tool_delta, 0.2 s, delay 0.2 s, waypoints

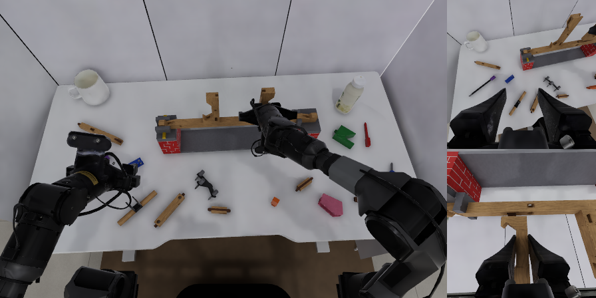R 96 648 444, -5 63 77, -100 -2 -5, 20. L -241 582 246, 10 79 61, 99 0 -17, 59. Camera 834, -2 90 44, 100 2 0

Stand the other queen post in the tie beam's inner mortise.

R506500505500500499480 L500501500500500500501
